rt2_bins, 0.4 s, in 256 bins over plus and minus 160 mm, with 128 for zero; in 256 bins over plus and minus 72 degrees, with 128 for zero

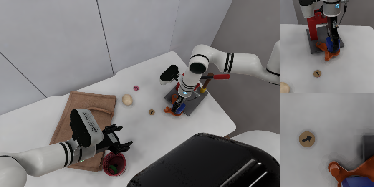R 324 -258 71, 0 0 -100, 35 -93 0, 59. L 264 49 232, 9 -70 -71, -99 -12 0, 58. Camera 103 65 776, 45 -23 -86, -46 -89 0

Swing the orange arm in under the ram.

0 127 128 143 128 128 128 0 128 128 128 128 128 128 0
